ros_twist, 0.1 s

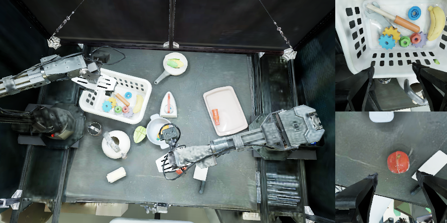R -135 -51 109, 0 0 -100, 38 -92 0, 59. L 114 262 172, 0 1 -100, -19 -98 -1, 60. Camera -164 -11 962, 26 1 -97, 5 -100 0

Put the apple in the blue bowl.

right_twist: {linear: {x: -0.019, y: -0.012, z: -0.019}, angular: {x: -0.01, y: 0.00, z: 0.30}}
right_gripper: {position: 0.060}
left_twist: {linear: {x: 0.000, y: 0.000, z: 0.000}, angular: {x: 0.00, y: 0.00, z: 0.00}}
left_gripper: {position: 0.060}
